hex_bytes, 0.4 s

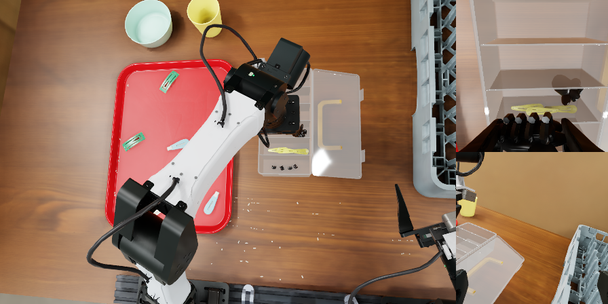R 201 663 77, -29 2 96, 93 -22 29, 94. L -44 768 216, 5 100 8, 100 -5 -4, 42. Camera 869, -18 96 20, 98 18 0

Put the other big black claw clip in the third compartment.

8008008008008008000007CD7F191484F76D806965
